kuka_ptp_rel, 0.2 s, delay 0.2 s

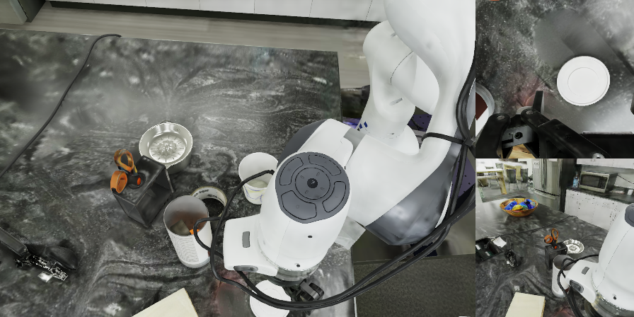R joints 23 1 27 -123 -1 124 10, 349 414 85, 1 -1 -100, -64 77 -1, 88. Camera 426 573 722, -4 -55 -83, -100 7 0

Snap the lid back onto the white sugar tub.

PTP_REL {A1 0.07, A2 0.51, A3 -0.04, A4 -0.58, A5 -0.31, A6 1.11, A7 0.27}
